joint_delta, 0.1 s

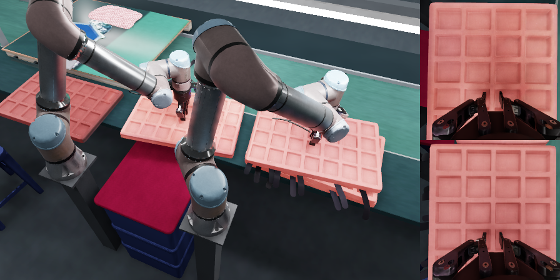R joints 42 -79 117 -130 -89 38, 432 -584 83, 3 -1 -100, 100 8 2, 35. L joints 37 -71 117 -136 -90 29, 414 -22 28, 0 0 -100, 99 15 0, 35. Camera -467 -488 1028, 60 23 -76, 36 -93 0

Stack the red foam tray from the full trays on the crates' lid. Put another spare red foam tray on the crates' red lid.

R500500499501500500497 L500500500500500500497
